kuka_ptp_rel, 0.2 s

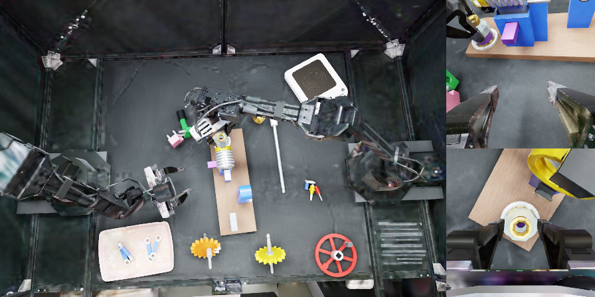R joints -18 46 -34 9 91 38, 117 21 46, -23 -16 -96, -58 81 1, 41. L joints -30 3 63 -70 -50 41, -16 136 69, 39 -78 -49, -92 -33 -21, 53. Camera -158 24 1053, 23 -1 -97, -4 -100 0

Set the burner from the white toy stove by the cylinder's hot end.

R: PTP_REL {A1 -0.16, A2 -0.22, A3 0.24, A4 -0.03, A5 0.13, A6 0.05}
R: GRIP(55.2)
L: GRIP(54.6)
